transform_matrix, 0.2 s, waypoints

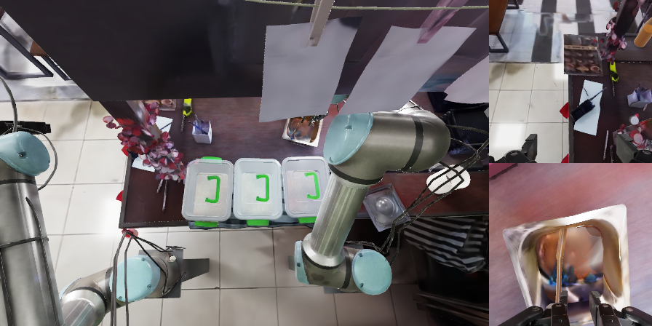R 604 -266 109, -26 13 -96, -47 -88 0, 28. L 366 557 523, 46 -1 -89, 0 -100 1, 88. Camera 47 20 1094, 35 0 -94, -2 -100 0
right matrix: 0.845 -0.469 -0.255 0.604 -0.450 -0.883 0.132 -0.266 -0.288 0.003 -0.958 0.109; gripper: 0.028
left matrix: 0.888 0.001 0.459 0.366 0.006 -1.000 -0.008 0.557 0.459 0.010 -0.888 0.523; gripper: 0.088

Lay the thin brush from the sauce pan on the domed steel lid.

right matrix: 0.834 -0.488 -0.259 0.612 -0.466 -0.873 0.144 -0.255 -0.297 0.000 -0.955 0.104
